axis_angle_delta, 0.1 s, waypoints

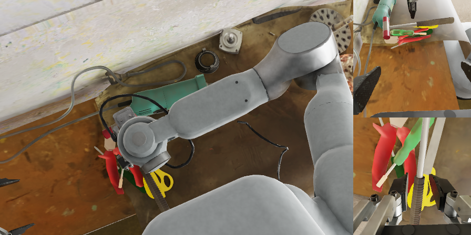R 273 62 96, 2 8 -100, 18 -98 -7, 31. L 266 321 191, 0 -78 -63, -100 0 0, 100. Camera 96 29 1292, 19 -8 -98, -39 -92 0

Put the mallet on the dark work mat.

right position: 0.5 -0.2 -0.8; rotation: -0.77 -0.20 -0.61 4.4; gripper: 3.1
left position: -0.1 0.0 -0.1; rotation: 0.52 -0.21 0.83 0.4
